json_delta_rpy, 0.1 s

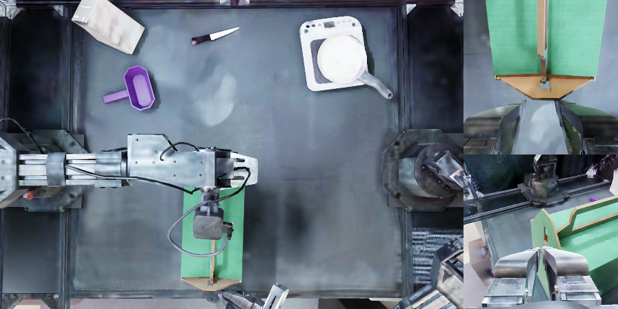R -247 23 183, 42 83 -37, 89 -45 -2, 0. L 8 37 196, -1 -1 -100, 3 100 -1, 30. Camera 2 4 852, 4 1 -100, 0 -100 -1

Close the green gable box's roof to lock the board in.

{"left": {"position": {"x": -0.5, "y": 0.1, "z": 0.5}, "grip": 0.49}}
